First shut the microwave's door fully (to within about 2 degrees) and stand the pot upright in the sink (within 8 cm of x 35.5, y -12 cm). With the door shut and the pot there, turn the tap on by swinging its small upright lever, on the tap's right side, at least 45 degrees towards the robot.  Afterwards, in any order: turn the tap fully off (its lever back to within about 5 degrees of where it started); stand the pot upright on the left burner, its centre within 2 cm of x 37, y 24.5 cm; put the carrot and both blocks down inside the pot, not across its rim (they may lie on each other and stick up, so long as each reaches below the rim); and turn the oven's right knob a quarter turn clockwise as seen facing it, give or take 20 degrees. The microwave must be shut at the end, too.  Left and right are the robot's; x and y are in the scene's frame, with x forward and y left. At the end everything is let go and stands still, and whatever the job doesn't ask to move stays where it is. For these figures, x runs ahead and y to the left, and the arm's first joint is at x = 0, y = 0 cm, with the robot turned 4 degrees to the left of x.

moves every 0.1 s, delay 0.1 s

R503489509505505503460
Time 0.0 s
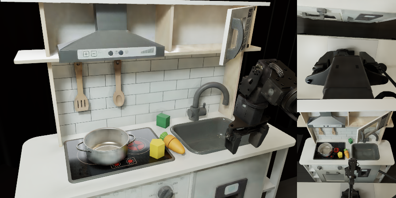C523 R550573353496599509408499461051

R505478519509510506460
R507471524513512508471
R509470525514511507490
R510469526514510506500
R511467528516509505500
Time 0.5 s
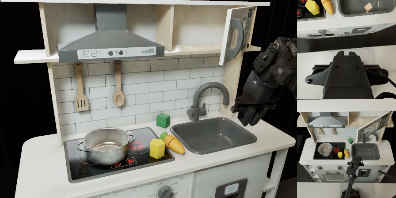C523 R553558362488594533403495477008

R512466529517508504500
R512465529517507503500
R512465530517505502500
R512464531518504502500
R509466530516503501500
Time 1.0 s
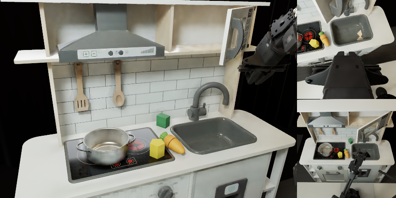C523 R558540376487577562401495486008

R506467531515502500500
R489477528510499500500
R475488524504496500500
R475495517501494500500
R473498518500494500500
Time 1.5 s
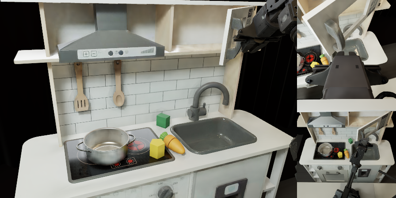C523 R554529387487567573401496485008

R470499521500495500500
R473500518500494499500
R474501520500494499500
R472500524500495500500
R476502521500496500500
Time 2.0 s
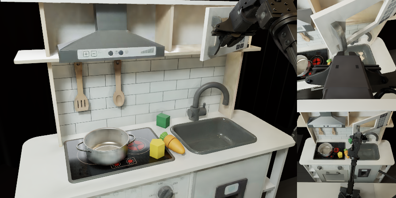C523 R543527395482566573402496480008

R477503525500496499500
R476501527500495499500
R478503524500496499500
R481505522499496499500
R483504520499495499500
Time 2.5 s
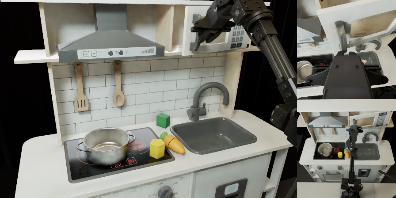C523 R534526404478565572403497474008

R484505519498495499500
R485506515497496499500
R488506511498497499500
R490506509498497499500
R492504509498497499500
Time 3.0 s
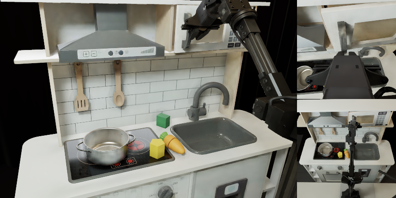C523 R530526411476565572404496472008

R492504509498497499500
R492505509498498499500
R493506509
R493505508
R495506505
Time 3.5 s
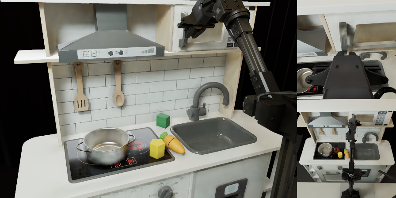C523 R528526414475565572405496470008

R496505503
R496505502
R496505502
R496505502
R496505502
R497504501
R497504501
R498502501
R498501501
R499502501
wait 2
R504506487
R508511474500500502500
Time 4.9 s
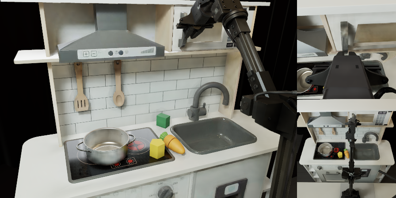C523 R527530414475568569405497469008

R512507463501502504500
R505505464497504507500
R495513470491506509500
R486520480487507509518
R482524486485507508518
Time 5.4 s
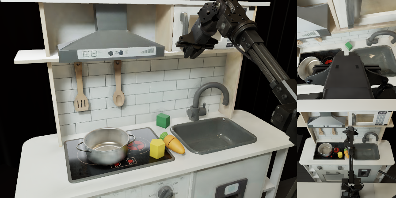C523 R524540403472575560404483477015

R481524487484507506510
R481524485484508506500
R481525484484509505500
R481526484484510504500
R480525485484510503500
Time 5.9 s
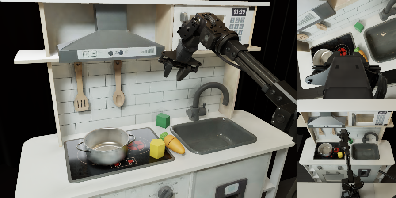C523 R514552396470585543405468498025

R480526485484510501500
R480527485484511500500
R480527485485512499500
R489515490491507499500
R489515490491507498500
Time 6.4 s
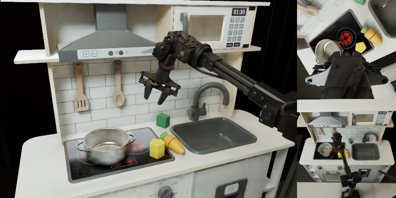C523 R503564390475593525407469521025

R486520488489513498500
R489515491492508498500
R488514491492507497500
R483517489490513497500
R480521487490513495500
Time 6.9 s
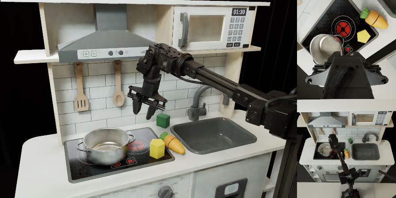C523 R495574386482598512413479544025

R484518489492511495500
R488513492494509496500
R494506496497505498500
R496504497498505498500
R496504496498506498500
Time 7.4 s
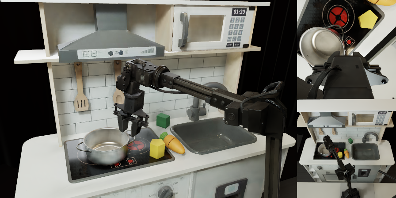C523 R489582383490599503418490557025

R495504496498505498500
R496503497498505498500
R498502498499505498500
R498501498499504499500
R498501498499504499500
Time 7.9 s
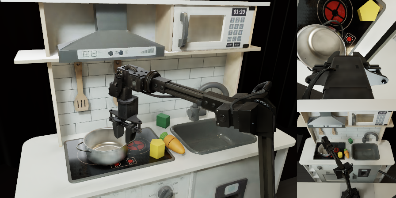C523 R486585381494600500421496562025

R498501498499504499500
R499498499499503500500
R501496499
R502496500
R502495500
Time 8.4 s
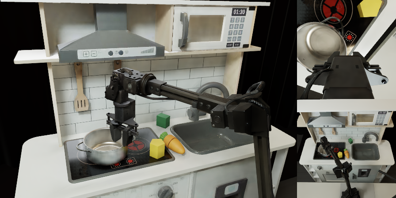C523 R485587380496600498423498564025

R502495500
R502495500
R502496501
R501497501
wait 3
R501515500
R501530500
R500535500
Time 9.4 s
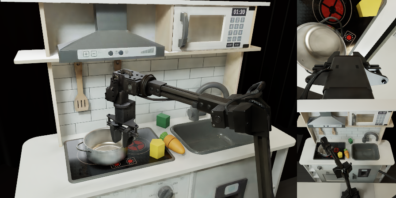C523 R485591380496600498423498564025

R500524500
R500513500
R499506501501500500475
R500503500501500500475
R500502501501500500487
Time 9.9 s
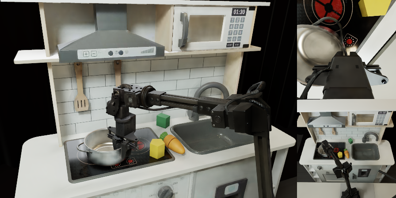C523 R485596380494600499424496565008

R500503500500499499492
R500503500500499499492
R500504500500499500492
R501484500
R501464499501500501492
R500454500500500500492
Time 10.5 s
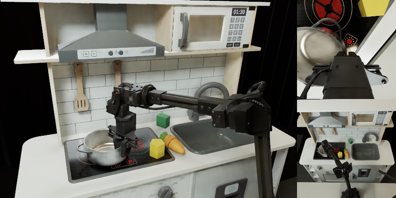C523 R485593380498600497424500565008

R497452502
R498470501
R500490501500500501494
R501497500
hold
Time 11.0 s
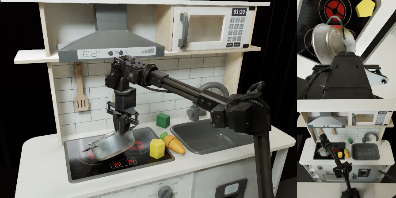C523 R485579380494600499424496565005

hold
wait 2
R508506494
R514512489501500501496
R511509491
R509510493
